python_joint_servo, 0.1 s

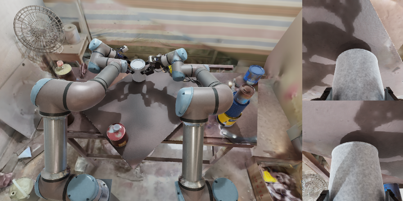R joints 93 -45 72 -136 -37 -67, 774 85 163, 15 81 -57, -98 18 0, 85. L joints 82 -49 74 -131 -131 66, 774 154 162, 12 -69 -71, 98 18 -1, 80. Camera -122 34 1061, 57 -1 -82, 2 -100 3
right.servo_j([1.631, -0.777, 1.265, -2.374, -0.653, -1.161])
right.gripper.move(0.085)
left.servo_j([1.436, -0.854, 1.287, -2.291, -2.294, 1.152])
left.gripper.move(0.080)

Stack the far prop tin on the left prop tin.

right.servo_j([1.696, -0.855, 1.301, -2.405, -0.674, -1.068])
right.gripper.move(0.077)
left.servo_j([1.492, -0.970, 1.349, -2.193, -2.312, 1.225])
left.gripper.move(0.076)
